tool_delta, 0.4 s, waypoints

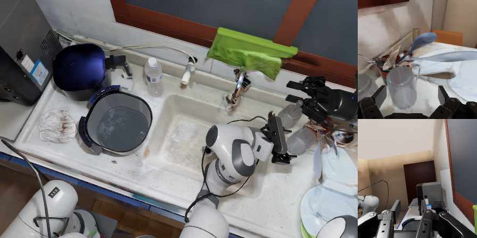R 298 709 363, -97 -14 22, 20 13 97, 40. L 406 1031 315, 88 47 6, 6 1 -100, 88. Camera 1193, 0 93 37, 100 0 0

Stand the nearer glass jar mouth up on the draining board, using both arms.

R500501500500501500499 L472472517505497495499
